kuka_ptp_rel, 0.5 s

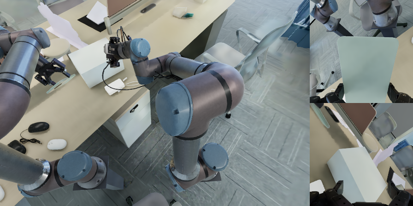R joints 112 -75 109 -177 -67 113, 557 182 296, 54 62 -57, 76 -8 64, 88. L joints 105 -85 97 -79 -119 9, 404 402 261, -21 -57 -80, -28 82 -50, 84. Camera -144 -29 928, 51 -3 -86, -6 -100 0

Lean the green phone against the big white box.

R: PTP_REL {A1 0.10, A2 1.09, A3 2.02, A4 -8.80, A5 0.14, A6 4.46}
L: PTP_REL {A1 1.49, A2 2.96, A3 -5.97, A4 9.08, A5 -1.88, A6 2.68}
L: GRIP(44.1)
